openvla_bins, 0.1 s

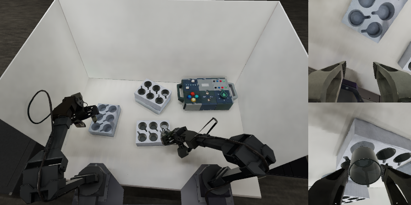R 79 185 954, -31 16 94, -87 34 -35, 50. L -332 108 868, 3 52 85, 92 -35 18, 46. Camera 1030, -2 -53 -85

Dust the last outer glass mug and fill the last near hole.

128 130 130 125 130 127 136 128 128 128 128 128 128 174
